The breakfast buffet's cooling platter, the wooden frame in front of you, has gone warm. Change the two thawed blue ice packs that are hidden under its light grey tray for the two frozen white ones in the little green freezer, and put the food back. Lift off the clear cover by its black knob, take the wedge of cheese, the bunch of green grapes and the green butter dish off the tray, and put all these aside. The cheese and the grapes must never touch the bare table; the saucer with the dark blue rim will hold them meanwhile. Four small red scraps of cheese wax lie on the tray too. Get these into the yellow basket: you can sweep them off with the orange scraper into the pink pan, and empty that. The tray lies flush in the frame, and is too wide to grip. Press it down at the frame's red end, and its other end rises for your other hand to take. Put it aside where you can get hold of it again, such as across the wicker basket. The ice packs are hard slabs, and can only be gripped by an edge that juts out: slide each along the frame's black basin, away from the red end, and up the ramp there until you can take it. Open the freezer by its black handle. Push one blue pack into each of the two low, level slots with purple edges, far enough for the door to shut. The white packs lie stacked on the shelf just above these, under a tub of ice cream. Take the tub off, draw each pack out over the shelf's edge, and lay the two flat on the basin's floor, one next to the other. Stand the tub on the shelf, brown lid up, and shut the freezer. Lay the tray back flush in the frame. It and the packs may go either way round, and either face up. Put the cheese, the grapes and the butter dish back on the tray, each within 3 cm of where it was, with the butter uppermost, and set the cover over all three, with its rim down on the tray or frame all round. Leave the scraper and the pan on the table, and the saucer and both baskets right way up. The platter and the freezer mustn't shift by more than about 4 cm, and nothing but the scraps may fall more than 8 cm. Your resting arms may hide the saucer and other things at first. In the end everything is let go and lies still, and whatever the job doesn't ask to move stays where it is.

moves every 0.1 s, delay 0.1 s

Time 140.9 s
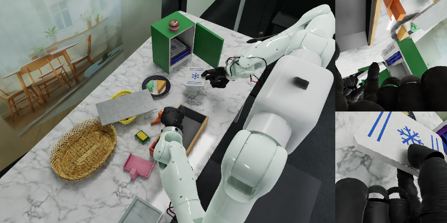C555 R540740469410510543488401497008e645660465 L507740406512590542489459591058e523701279

R503502484500482496497
R501502484500482497497
R499502485501482498497
R498502486501482497497
R497502486500482497497
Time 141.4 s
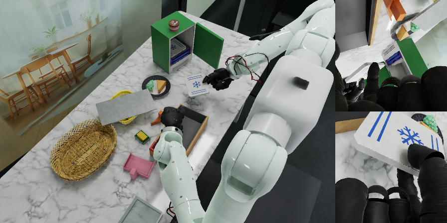C555 R540741459402515510485402492008e645654466 L507740406512590542489459591058e523701279

R495500487500482498497
R494500488501482498497
R492500487501482498497
R491500486500483498497
R490500486500483499497
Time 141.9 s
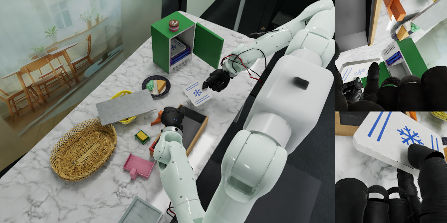C555 R538742450405520476483403486008e644657466 L507740406512590542489459591058e523701279

R490500486500482499497
R490500486500482498497
R489500486500483498497
R489501486500483499497
R490502486499483498497
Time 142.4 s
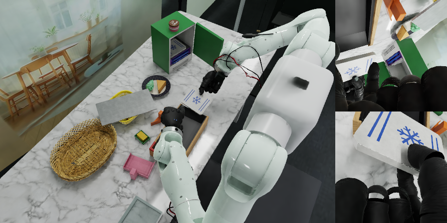C555 R534743442419524446485403480008e640666466 L507740406512590542489459591058e523701279

R493501492499490499497
R493503495500497500497
R496506494
R496506492
R497505493500499500497e493500503
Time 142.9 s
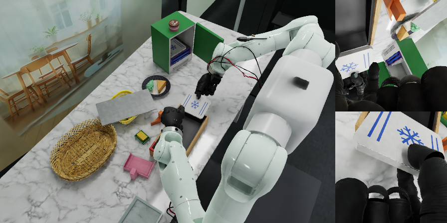C555 R531744437427525436486403478008e635672465 L507740406512590542489459591058e523701279

R497505494e493498504
R498504496500499500497
R497504496
R497504495499499500497
R499502497
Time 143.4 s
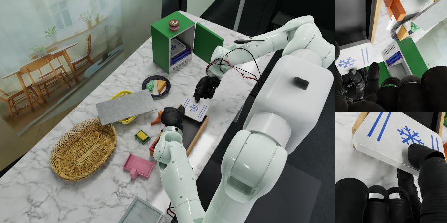C555 R530746434428525435487403478008e632673466 L507740406512590542489459591058e523701279

hold
hold
hold
R499506498
R498510496500500499497
R498510496
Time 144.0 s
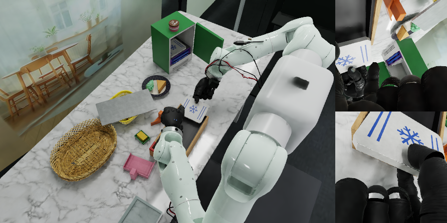C555 R529748433429525435486403479008e632674466 L507740406512590542489459591058e523701279

R499508497
R499508498
R499508497500501499497e494499503
R500505498e494496504
R500505500
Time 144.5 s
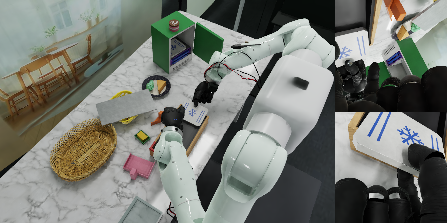C555 R529752431428525435485403479008e630676465 L507740406512590542489459591058e523701279

R499507501
R499506499
R499502499
hold
hold
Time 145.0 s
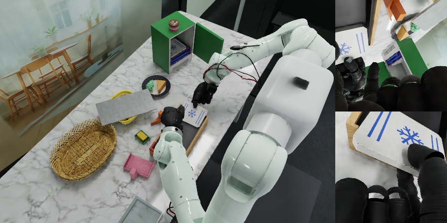C555 R528753431428525435485403479008e628676466 L507740406512590542489459591058e523701279

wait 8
R501501500500500500521
R501501500500500500521
R501501500500500500513
hold
hold
hold
